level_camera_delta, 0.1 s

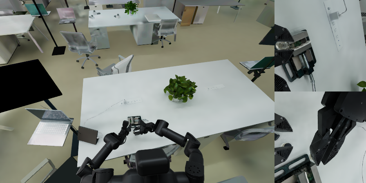R 1 1236 528, -69 72 11, 20 5 98, 34. L -60 1207 583, 24 58 78, 96 0 -30, 19. Camera 1301, 1 76 65, 100 -2 0

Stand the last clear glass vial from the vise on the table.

R499499496495511493506 L492502471500507500481
